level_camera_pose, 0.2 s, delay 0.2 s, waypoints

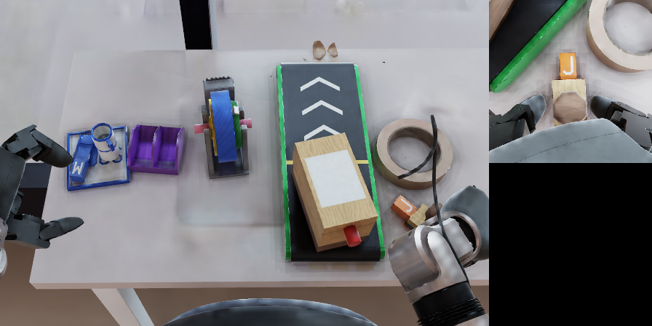R 253 681 298, -23 94 27, 74 -1 67, 50, tips -13 45 129, -15 104 126, -47 34 57. L -192 528 277, 73 61 32, -25 -20 95, 59, tips 30 42 121, 32 110 127, 51 33 44. Camera 694, 0 86 51, 100 0 0
R563670325477594527574499567050t500500500i500500500m500500500 L452632319573561532475480595059t500500500i500500500m500500500

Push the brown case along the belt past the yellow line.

R566667323479594526575499566056t500501500 L452632319573561532475480595064t500501500i500499500
